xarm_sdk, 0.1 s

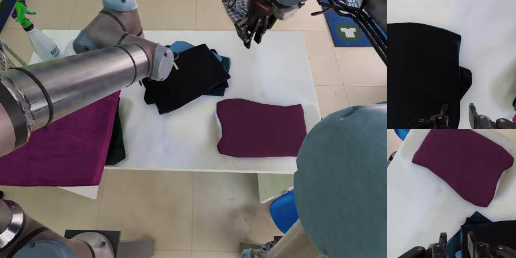R 598 -152 231, 1 -1 -100, -52 86 -1, 32. L 571 197 76, -1 1 -100, -52 85 2, 31. Camera 76 -3 749, 41 3 -91, 3 -100 -2
right.set_servo_cartesian([597.9, -151.8, 231.0, -179.6, 0.1, -148.9])
right.set_gripper_position(315)
left.set_servo_cartesian([570.7, 196.5, 75.6, 179.1, 0.0, -148.5])
left.set_gripper_position(304)

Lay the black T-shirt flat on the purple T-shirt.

right.set_servo_cartesian([644.3, -106.3, 116.5, -176.6, -0.2, -148.9])
right.set_gripper_position(309)
left.set_gripper_position(301)
